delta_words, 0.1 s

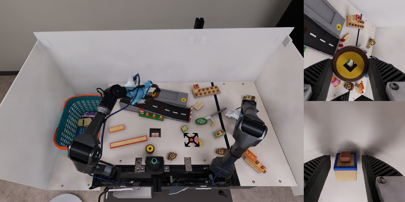R 522 986 425, 18 97 -19, 72 0 69, 48. L 0 721 526, 71 58 40, 57 -80 16, 51. Camera 1006, -2 83 56, 100 2 0

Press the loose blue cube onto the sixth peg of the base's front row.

R right 0 close 44 L right 0 close 40
